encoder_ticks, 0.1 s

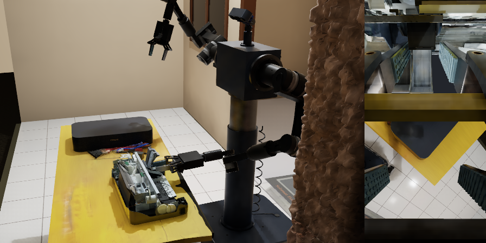R joints 52 1 -105 101 124 -19, 307 -500 436, 29 0 -96, 59 -79 18, 84. L joints 67 65 -80 69 75 58, 510 159 84, 100 -2 -5, 2 100 0, 41. Camera 950 1675 873, -32 -88 -34, -94 35 0
2642,2062,856,3199,3453,1836,84,2808,2791,1134,2829,2896,2712,41

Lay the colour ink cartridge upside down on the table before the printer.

2642,2062,856,3199,3453,1836,84,2810,2798,1149,2838,2897,2702,43
